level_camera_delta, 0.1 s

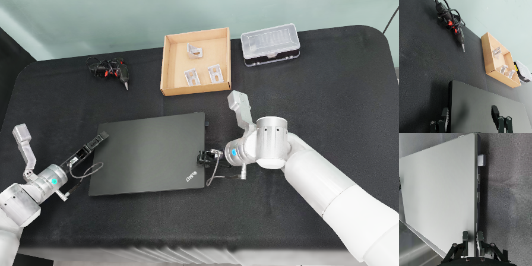R -167 817 325, -66 73 18, 74 68 -1, 14. L -459 802 404, 42 45 79, 72 -69 2, 70. Camera 873, -19 88 44, 98 21 0

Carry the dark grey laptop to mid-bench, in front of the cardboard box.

R527496492500503503495 L546496500501505498500
